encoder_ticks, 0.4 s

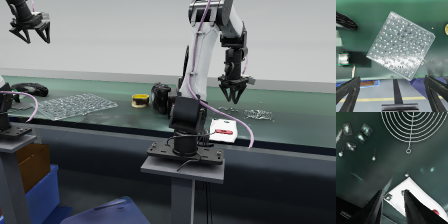R joints -17 112 84 -55 2 28, 376 -426 81, 12 -6 -99, -70 -71 -4, 28. L joints 12 75 91 -80 7 11, 275 349 300, 46 -2 -89, -1 -100 2, 90. Camera -577 -409 337, 92 23 -32, 25 -97 0
1859,3317,3004,1424,2065,2366,28,2189,2897,3083,1140,2126,2176,90

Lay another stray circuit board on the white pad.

1900,3480,3253,1326,2064,2515,34,2189,2897,3083,1140,2126,2176,90
